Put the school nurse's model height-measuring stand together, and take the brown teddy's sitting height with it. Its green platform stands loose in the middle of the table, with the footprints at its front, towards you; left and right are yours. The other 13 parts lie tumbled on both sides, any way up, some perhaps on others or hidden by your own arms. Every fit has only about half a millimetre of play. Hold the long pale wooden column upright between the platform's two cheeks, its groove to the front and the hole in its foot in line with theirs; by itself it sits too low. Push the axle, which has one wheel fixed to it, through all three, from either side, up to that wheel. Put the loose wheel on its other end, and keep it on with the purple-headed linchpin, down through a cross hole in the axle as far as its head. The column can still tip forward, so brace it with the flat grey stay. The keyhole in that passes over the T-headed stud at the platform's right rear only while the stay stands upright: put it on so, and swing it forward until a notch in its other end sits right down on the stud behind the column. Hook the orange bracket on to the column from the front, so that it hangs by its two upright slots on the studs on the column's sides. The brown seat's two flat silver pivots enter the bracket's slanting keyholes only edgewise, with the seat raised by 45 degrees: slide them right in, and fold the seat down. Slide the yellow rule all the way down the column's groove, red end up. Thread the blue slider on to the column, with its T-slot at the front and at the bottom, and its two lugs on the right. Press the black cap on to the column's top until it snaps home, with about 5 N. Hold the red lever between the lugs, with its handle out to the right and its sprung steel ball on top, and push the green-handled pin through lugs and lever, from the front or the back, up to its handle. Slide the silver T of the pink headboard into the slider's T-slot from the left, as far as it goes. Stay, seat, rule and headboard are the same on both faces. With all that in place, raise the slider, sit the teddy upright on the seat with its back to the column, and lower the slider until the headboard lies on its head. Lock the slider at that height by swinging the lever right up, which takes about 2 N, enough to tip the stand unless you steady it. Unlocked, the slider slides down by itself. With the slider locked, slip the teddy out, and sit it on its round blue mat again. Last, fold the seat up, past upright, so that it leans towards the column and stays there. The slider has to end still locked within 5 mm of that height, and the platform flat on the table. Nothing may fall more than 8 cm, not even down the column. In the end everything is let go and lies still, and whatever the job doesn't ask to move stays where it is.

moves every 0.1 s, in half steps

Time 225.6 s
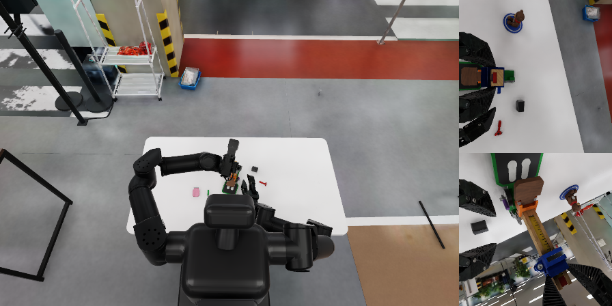C557 R527828419488523597542413526047e597776315 L510802421516585550596499471036e420729367

L499514502
L499514502
L500514500
L500514500
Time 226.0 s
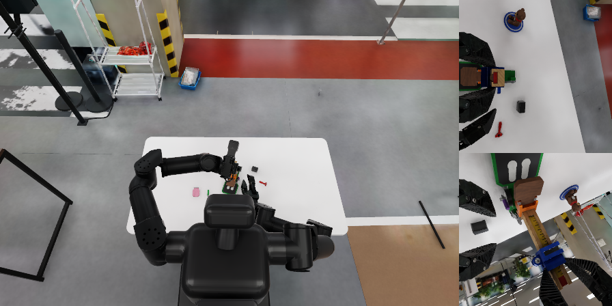C557 R527828419488523597542413526047e597776315 L510805422516585550596499471036e420730367

L500516500
L500514500
L500514500
L499514502
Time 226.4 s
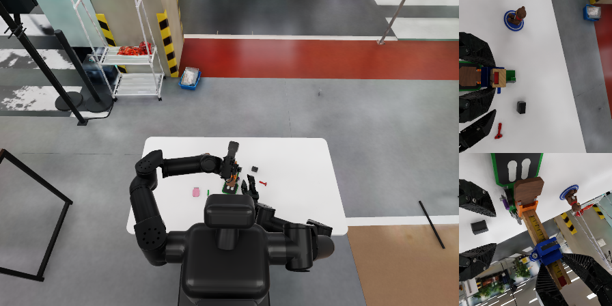C557 R527828419488523597542413526047e597776315 L510807422516585550596499471036e420731367

L498516499
L500514500
L500516500
L500514500
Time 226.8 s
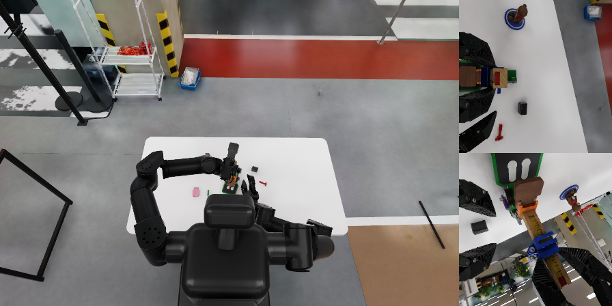C557 R527828419488523597542413526047e597776315 L510810422516585550596499471036e421733366

L498516499
L500514500
L500514500
L500514500
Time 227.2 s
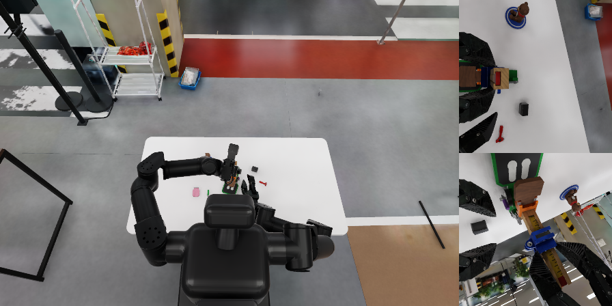C557 R527828419488523597542413526047e597776315 L510813422516585550596499471036e421734366

L500516500
L500516500
L500514500
L500516500
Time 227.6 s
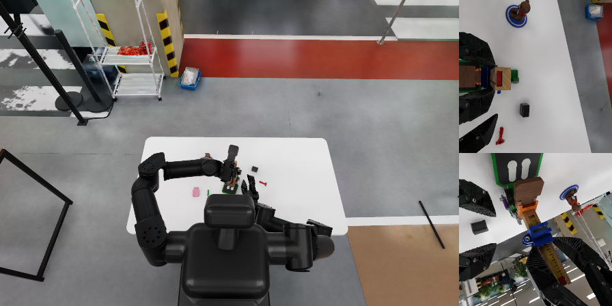C557 R527828419488523597542413526047e597776315 L510815422516585550596499471036e422735366

L500514500
L498514499
L500500500
L500500500
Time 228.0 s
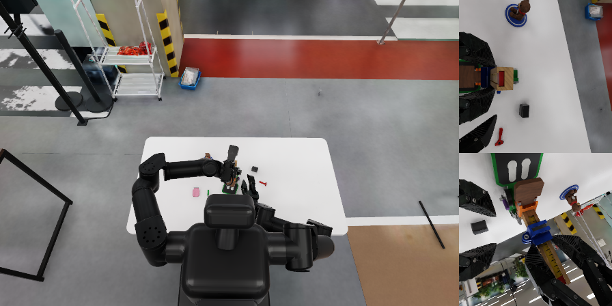C557 R527828419488523597542413526047e597776315 L510816422516585550596499471036e422735366

hold
hold
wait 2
L499496502502500501490
L499494502503498503490
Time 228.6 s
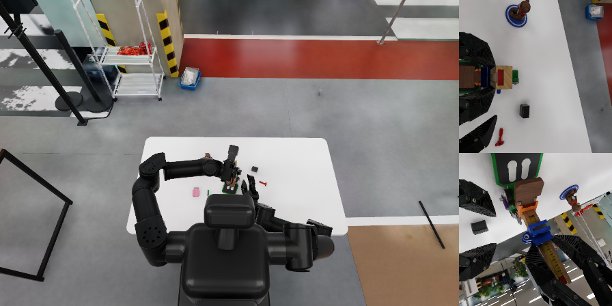C557 R527828419488523597542413526047e597776315 L510816423515585550596500471036e422735366

L500496500
L501500498
L500504500
L500508497
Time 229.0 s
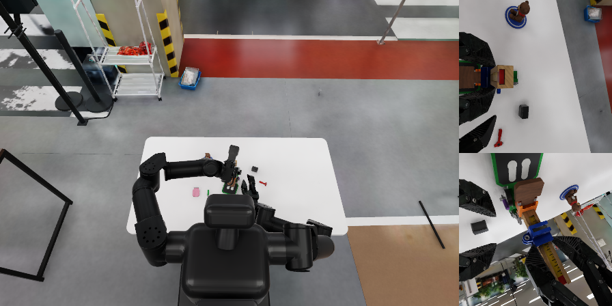C557 R527828419488523597542413526047e597776315 L510816423514585551596501472036e422735366

L500512497
L500514497
L498516499
L500516500
